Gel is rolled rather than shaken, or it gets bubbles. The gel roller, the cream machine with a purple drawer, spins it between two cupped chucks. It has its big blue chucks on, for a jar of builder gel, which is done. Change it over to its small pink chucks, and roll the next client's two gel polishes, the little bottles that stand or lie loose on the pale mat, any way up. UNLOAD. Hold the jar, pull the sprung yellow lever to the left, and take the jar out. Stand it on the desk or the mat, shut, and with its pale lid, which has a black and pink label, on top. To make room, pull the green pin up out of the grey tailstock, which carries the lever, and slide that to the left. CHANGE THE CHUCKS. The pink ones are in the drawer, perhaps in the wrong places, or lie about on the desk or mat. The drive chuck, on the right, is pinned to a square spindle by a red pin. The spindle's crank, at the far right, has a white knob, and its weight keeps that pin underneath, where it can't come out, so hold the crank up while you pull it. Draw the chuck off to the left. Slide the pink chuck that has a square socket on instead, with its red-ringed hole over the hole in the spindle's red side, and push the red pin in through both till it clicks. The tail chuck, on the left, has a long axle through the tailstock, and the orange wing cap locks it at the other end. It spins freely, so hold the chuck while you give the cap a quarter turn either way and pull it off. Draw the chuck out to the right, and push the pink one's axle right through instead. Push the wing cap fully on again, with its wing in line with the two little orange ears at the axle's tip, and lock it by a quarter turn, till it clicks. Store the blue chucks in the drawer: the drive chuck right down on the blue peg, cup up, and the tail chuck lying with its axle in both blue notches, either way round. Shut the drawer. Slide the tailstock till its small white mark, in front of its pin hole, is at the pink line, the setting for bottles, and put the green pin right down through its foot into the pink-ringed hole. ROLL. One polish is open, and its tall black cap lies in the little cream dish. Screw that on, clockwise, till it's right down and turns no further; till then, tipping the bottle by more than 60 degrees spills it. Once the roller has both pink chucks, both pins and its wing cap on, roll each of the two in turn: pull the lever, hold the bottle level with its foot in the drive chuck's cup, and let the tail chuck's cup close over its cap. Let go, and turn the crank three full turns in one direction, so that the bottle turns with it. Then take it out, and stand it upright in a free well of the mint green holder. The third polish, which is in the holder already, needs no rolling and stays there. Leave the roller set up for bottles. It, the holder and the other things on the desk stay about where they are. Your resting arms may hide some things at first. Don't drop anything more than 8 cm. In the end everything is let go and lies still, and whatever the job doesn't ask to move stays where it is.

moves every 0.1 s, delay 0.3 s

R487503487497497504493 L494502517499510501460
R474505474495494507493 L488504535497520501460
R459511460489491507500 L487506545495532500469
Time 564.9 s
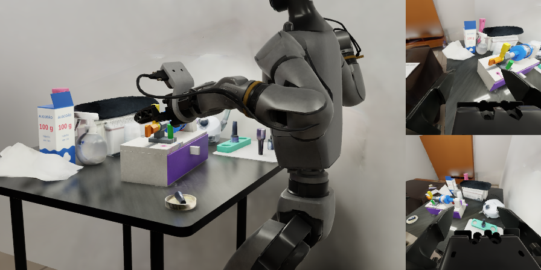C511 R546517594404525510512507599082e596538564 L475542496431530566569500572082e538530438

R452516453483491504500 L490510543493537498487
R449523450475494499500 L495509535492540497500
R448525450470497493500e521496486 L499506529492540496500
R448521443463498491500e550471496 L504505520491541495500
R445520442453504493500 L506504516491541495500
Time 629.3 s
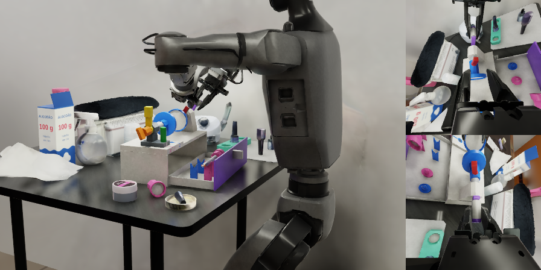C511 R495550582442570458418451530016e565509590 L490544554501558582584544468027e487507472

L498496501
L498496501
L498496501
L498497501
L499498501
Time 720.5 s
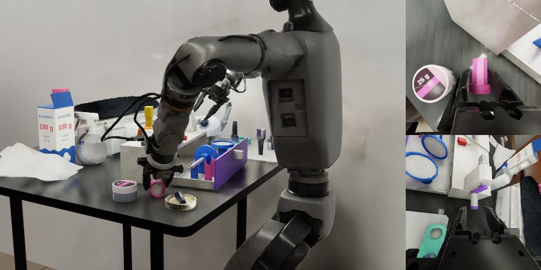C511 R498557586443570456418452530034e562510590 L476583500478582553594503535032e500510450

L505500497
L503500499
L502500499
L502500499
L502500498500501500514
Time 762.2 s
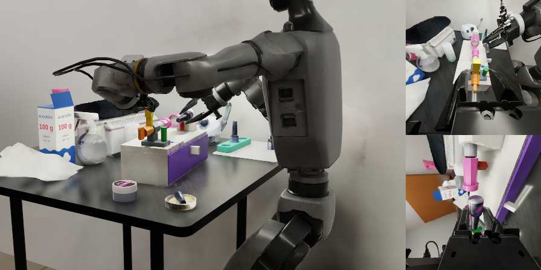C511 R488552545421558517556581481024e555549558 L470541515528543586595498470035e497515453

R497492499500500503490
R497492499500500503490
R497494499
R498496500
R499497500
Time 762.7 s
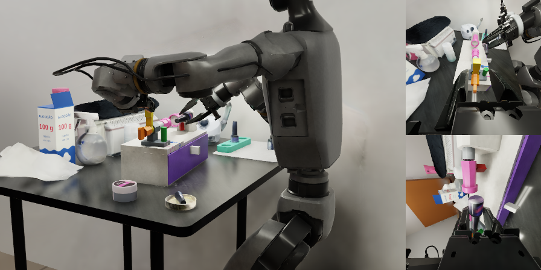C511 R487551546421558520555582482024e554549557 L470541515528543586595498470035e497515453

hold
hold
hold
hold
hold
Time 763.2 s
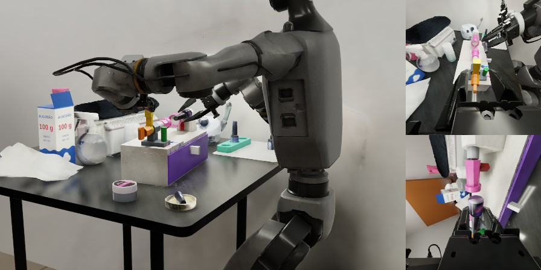C511 R487550546420557520554582482024e554549557 L470541515528543586595498470035e497515454

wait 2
R498499500 L501501504
R497499500 L502502508499500501500
R496500500 L503504512499500502500
R497502500e502503491 L505506515499500503500
R498502500e504504489 L504505513
R499502501 L503504510
R499502502 L501502506
R500502500 L501501503
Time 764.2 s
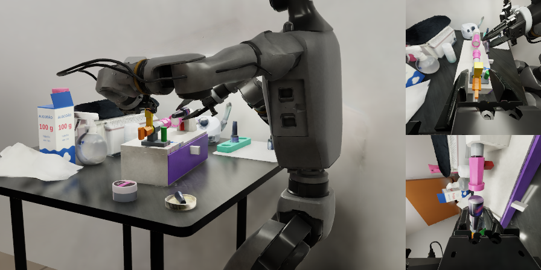C511 R486549546420556519553582481024e553550555 L471543520527544586596500470035e496516454

R500503500
R501503500
L501500501500500501472
L501500501500500501472
L501500500500500501485
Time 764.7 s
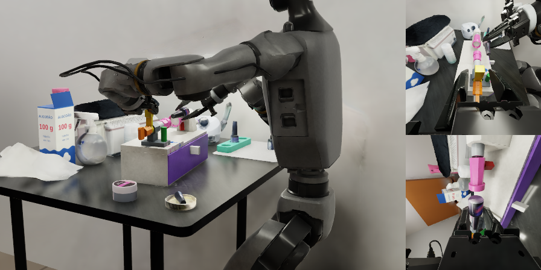C511 R486550546420556520553582481024e554550554 L471543521526544586596500471029e496516455

L500500500500500501492
L500500500500500501492
L500500500500500500492
L498501496
L497502492
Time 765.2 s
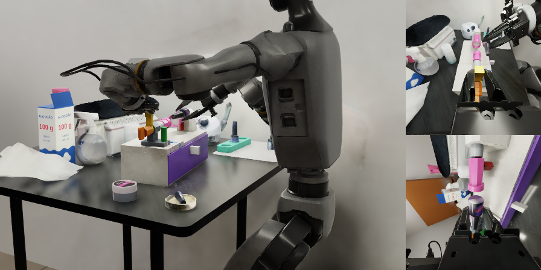C511 R486550546420557520554582481024e554550553 L471543521526545586595501470016e496516455

L495503487
Re504503490 L494504484
Re505504488 L492505481
R499498501 L492506479
R499496503 L493507482
R499497500 L494507485498498499490
R500498500 L495507488497498499490
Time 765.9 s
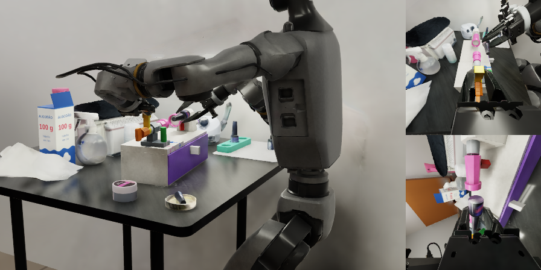C511 R486551546421558520555582482024e555551551 L470543516528543586595503468016e496517454

Re503502493 L496506491497498499490
Re503502493 L497507492497498498490
L497507493497498498490
L498507493497498498490
L498507493497498498490
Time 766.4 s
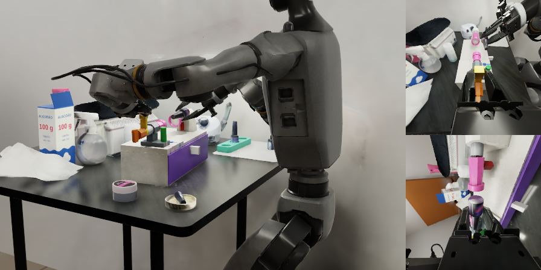C511 R486550546420557520554582482024e555551550 L469543514528542586595503468016e496517454

L498507494497497498490
L498507494497497498490
R496504502 L498506494497498498490
R491507503 L497506493496498498490
R486513504 L497507492496498498490
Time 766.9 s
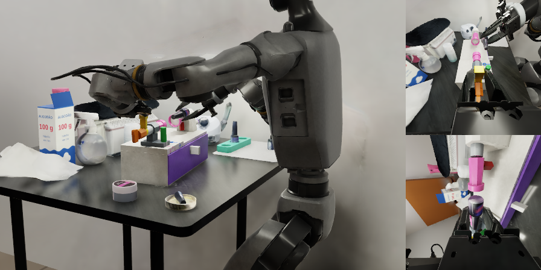C511 R485550546420556520553583482024e556551550 L469543514528542586595504468016e496517454

R490510503e497499501 L497507493496497498490e501499498
R488511504 L497507493497497499490
R489509504 L498507493497498498490
R489510503 L498506493497498498490
R494505501 L497507493497498498490
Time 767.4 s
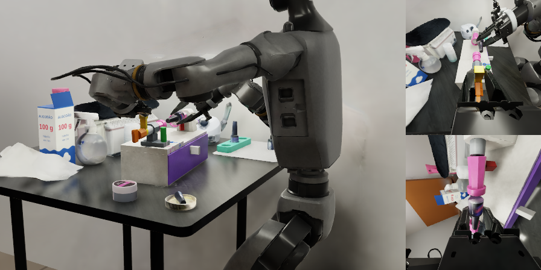C511 R482553548420556520553583482024e555551550 L469543514528542586595503468016e496517454

R497503500 L497507493496497498490
R499500502 L497507493496497498490
R500500504 L498507493496497498490
R501500505 L497507493497498498490
R501499504 L497506493497498499490
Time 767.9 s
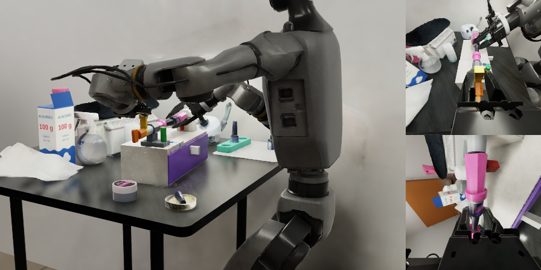C511 R479555549420557520554582481024e554551551 L469543514528542586594503467016e496517454

R500499502 L497507493497498499490
L498507493496497498490
L497507493496497498490
L497507493496497498490
L497507493496498498490
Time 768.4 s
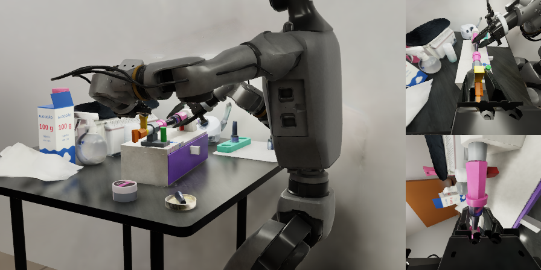C511 R480555551420557520554582482024e555551552 L469543514528542586594503467016e496517454

L497507493496498498490
L497507492496497499490
L497507493497497499490
L499505498497497499490
L501504502496498498490
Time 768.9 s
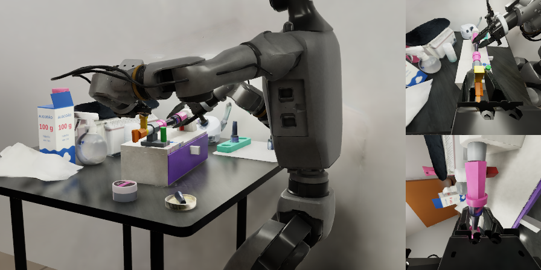C511 R480555551420557520554582481024e555551552 L469543514528542586594503467016e496517454

L503503507496497498490
L504502509496497498490
L503501508497498499490
L502501506497498499490
L500501502
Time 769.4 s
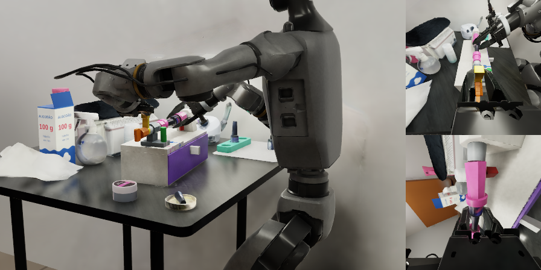C511 R480555551420557520554582481024e555551552 L470543518527543586595502469016e496517454

hold
hold
hold
L500501501500500500514
L500501501500500500514
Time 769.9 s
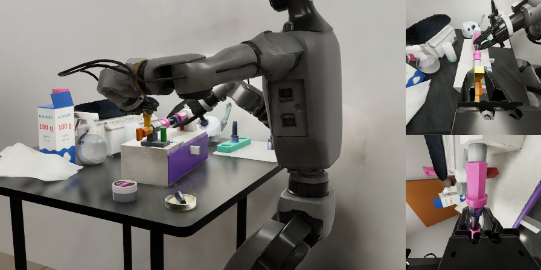C511 R480555551420557520554582482024e555551552 L471543519526545585596501471016e496516454

L500501501500500499510
hold
hold
hold
hold
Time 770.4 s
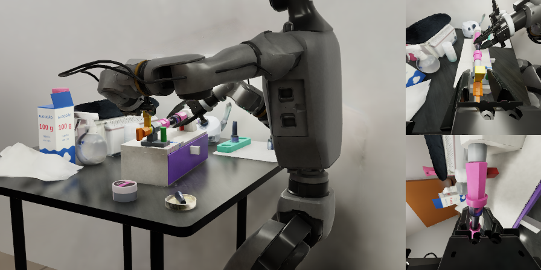C511 R480555551420557520554582482024e555551552 L470544519525545585596501471029e496516454

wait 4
R500500500500500500516
R500500500500500500516
R500501500500500500512
R501502501
R501502501
R501502501
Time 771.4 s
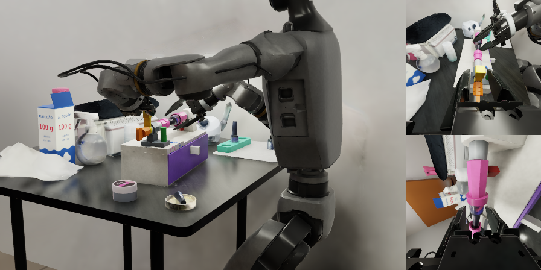C511 R479555550420556520553582481038e555551552 L470544519525545585596501471029e496516454

R501502501
R511494504
R520486506
R526484509509492500495
R526486511518484499495
R524494510525475497500
R519497506527471497500
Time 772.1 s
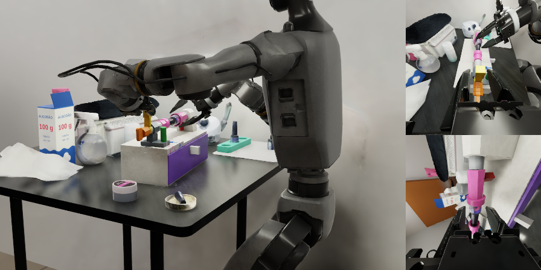C511 R486551554419556520555583490035e560549559 L470544519525545586596501471029e496516454

R516499508528470497500e534474539
R514498508528470498500e532469533
R513498510529469498500
R512498512530469498500
R510499513530470498500
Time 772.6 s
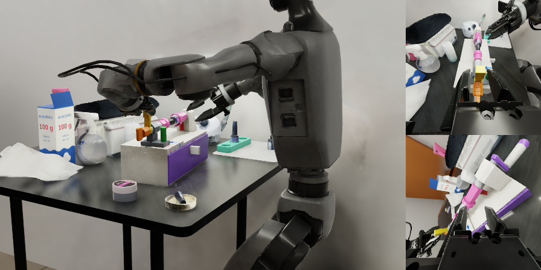C511 R494552558416554509552574543034e572540574 L470544519525545586596501471029e496516454

R508500514530471498500
R506501517531471498500e509469510
R504499520532471499500e505474507
R503499523533471499500
R502500525534472499500
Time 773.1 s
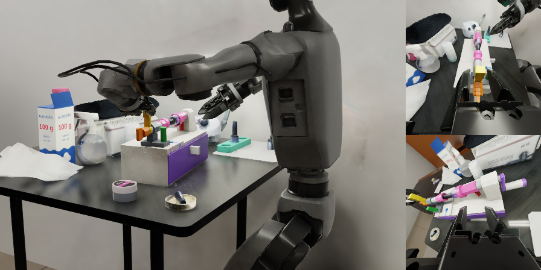C511 R500553562418557492520541589034e580523585 L470544519525545586596501471029e496516454

R499500525533472500500
R499502525533472499500
R498504527534472498500
R497503528535473498500
R495504529535473499500
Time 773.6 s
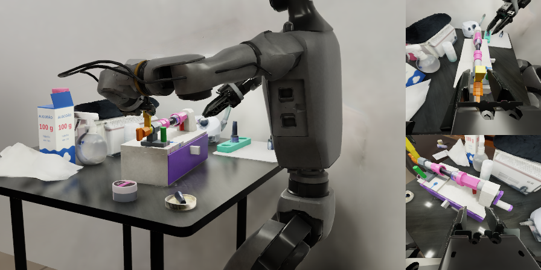C511 R501554568425563481473496596034e579514588 L470544519525545586596501471029e496516454

R493503529535472499500
R490502530535472500500
R489502529534472500500
R490502526528478500500
R491500522522483500500
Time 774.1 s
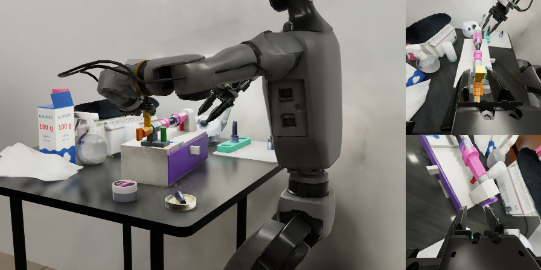C511 R499557577435574482434456561034e575511589 L470544519525545586596501471029e496516454

R494497516513492501500
R496495512506498502500
R496493509502501502500e501503500
R496492509502502502500
R495490510502502503500
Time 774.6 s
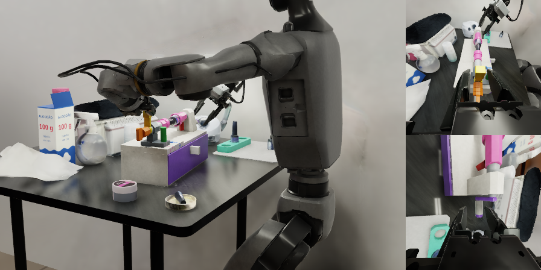C511 R497560582440579486421445528034e571512590 L470544519525545586596501471029e496516454

R494488510502503504500
R495492506501502503500
R497494504
R498497503
R499499502
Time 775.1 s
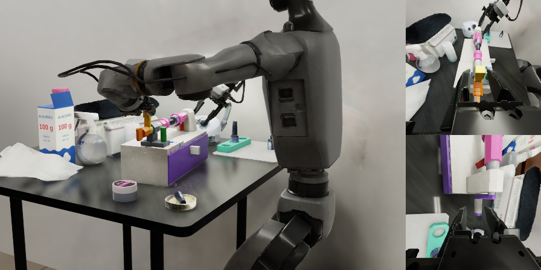C511 R497559583439578487422444528034e571513589 L470544519525545586596501471029e496516454

hold
hold
hold
hold
hold
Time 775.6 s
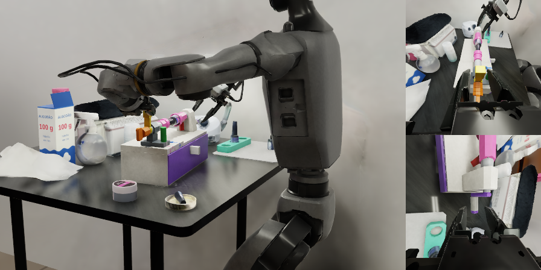C511 R496558584438578488423443529034e570513589 L470544519525545586596501471029e496516454

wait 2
R496507500
R492513500501500499500
R490518501
R491520503502501497500
R495514504502501497500
R499507503
R502503502
hold
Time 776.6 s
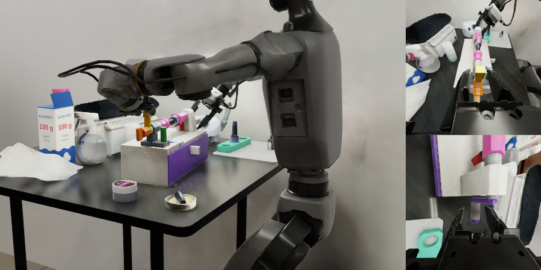C511 R492564584439579489422444529034e567517589 L470544519525545586596501471029e496516454

R501501500500500500495
R501501500500500500495
R500500500500500500495
R501500500500500500495
R501500500500500500495
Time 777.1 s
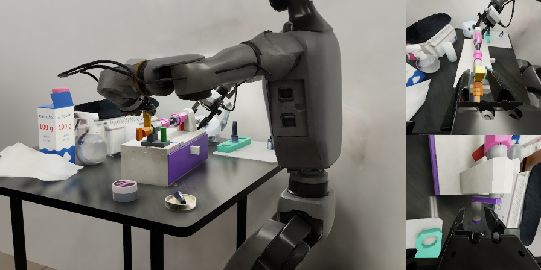C511 R492565584439579490422444529029e566517589 L470544519525545586596501471029e496516454

R500500500500500500495
R500500499500500500495
R500500499500500500495
R500500499500500500495
R500500500500500500495
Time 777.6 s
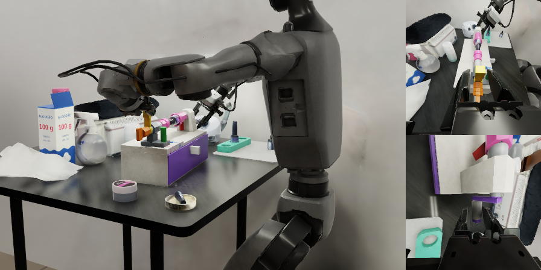C511 R492565584440579490422444529021e566517589 L470544519525545586596501471029e496516454

R500500500500500500495
R500500500500500500495
R500500500500500500495
R500500500500500500495
R500500500500500500508
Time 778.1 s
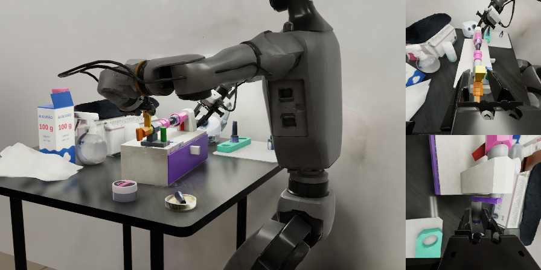C511 R492565584440579490422444528016e566517589 L470544519525545586596501471029e496516454

hold
hold
hold
R506499498
R511497496
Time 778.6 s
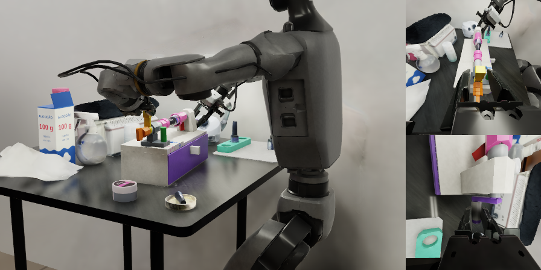C511 R492565584440579490422444528016e567517589 L470544519525545586596501471029e496516454

R517486494
R519477493
R509469496
R498466500
R485472506
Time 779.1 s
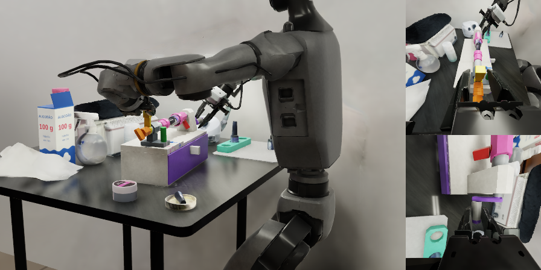C511 R498561582440579490422444527016e569514589 L470544519525545586596501471029e496516454

R475476510
R469492511
R471508512
R478521510
R486530507
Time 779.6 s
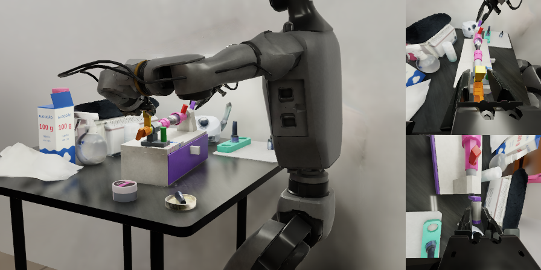C511 R489550585439579491423443529016e566512589 L470544519525545586596501471029e496516454

R500533501
R511534496
R523524491e520511499
R532516488e527505499
R526493489
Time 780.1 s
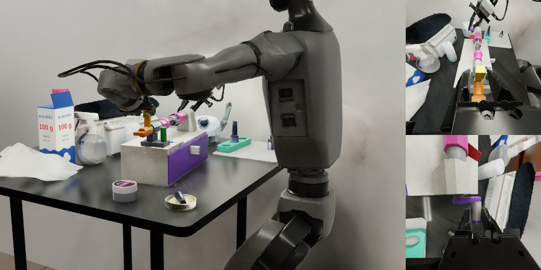C511 R485561587437578491424442529016e562517589 L470544519525545586596501471029e496516454

R525483490
R516472493
R506466497
R492468503
R481470507
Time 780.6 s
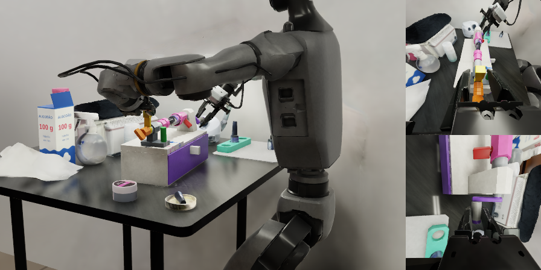C511 R498560582440579490422444527016e570516589 L470544519525545586596501471029e496516454

R471483511
R466495512
R474514511
R480525509
R492531504
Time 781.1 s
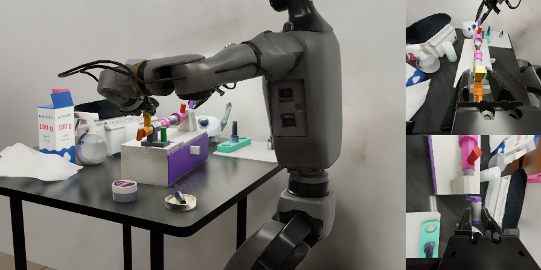C511 R490550585439579491423444529016e566514589 L470544519525545586596501471029e496516454

R503535500
R517529494
R526523490e523510498
R529503488e529501500
R527490489
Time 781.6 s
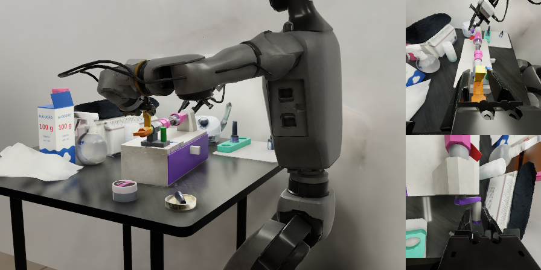C511 R487563586439579490422444529016e562519588 L470544519525545586596501471029e496516454

R521478491
R514469494
R500466500
R489466504
R477477510
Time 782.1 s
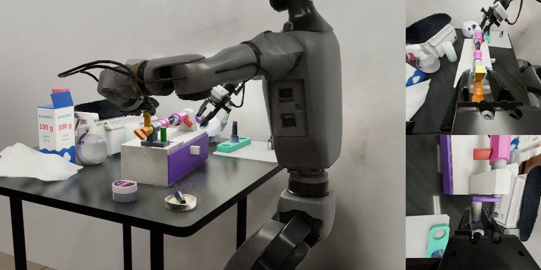C511 R498559582440579490421445528016e570518589 L470544519525545586596501471029e496516454

R468485513
R472507512
R475518511
R485528507
R495534503
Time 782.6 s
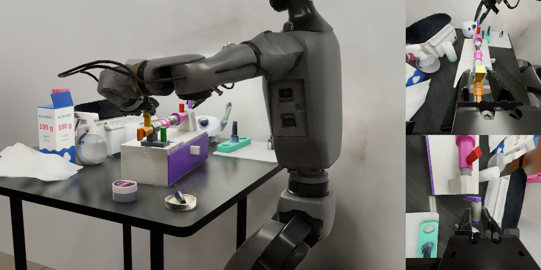C511 R489551585439579490423444529016e565516589 L470544519525545586596501471029e496516454

R509532497
R520530493
R529514489
R529499489
R524490490e525496500
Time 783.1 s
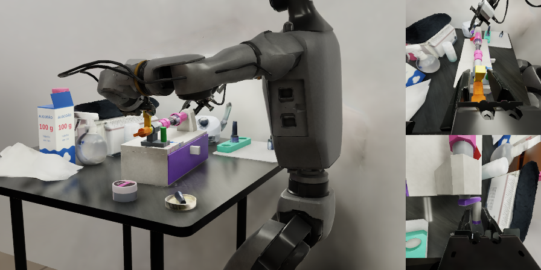C511 R488564585440579489422445529016e563521588 L470544519525545586596501471029e496516454

R516485494e517496500
R508489497
R503494499
R501498501
hold
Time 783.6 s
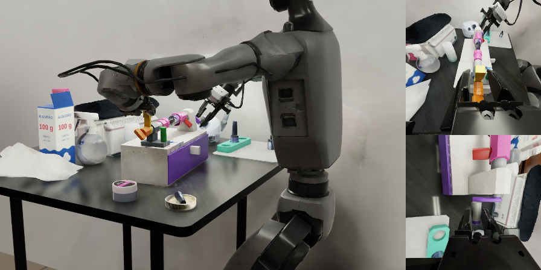C511 R497562582439579490422444528016e572520588 L470544519525545586596501471029e496516454

hold
hold
hold
hold
hold
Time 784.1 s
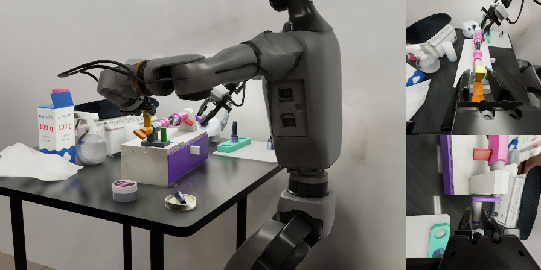C511 R498561582440579490422444528016e572520588 L470544519525545586596501471029e496516454

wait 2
R500500501500500500520
R500500501500500500520
R500501499500500500511
R500501498
R500501498
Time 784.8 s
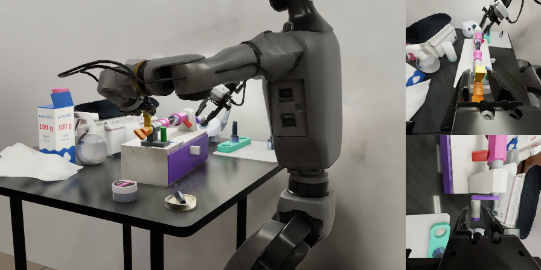C511 R498561583439579490422444529034e573519588 L470544519525545586596501471029e496516454

R500501497
R506492499
R513484501
R506468488494500496500
R494458472489500493500
